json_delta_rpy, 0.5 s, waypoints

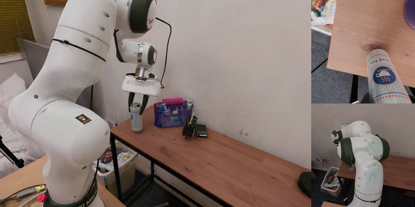R 446 203 128, -50 -14 -85, 26 -97 1, 54. Camera -136 -374 616, 69 54 -48, 62 -79 0

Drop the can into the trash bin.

{"arm": {"position": {"x": 17.6, "y": 142.8, "z": 0.2}, "rotation": {"roll": 2.1, "pitch": -15.6, "yaw": -6.0}, "grip": 0.49}}
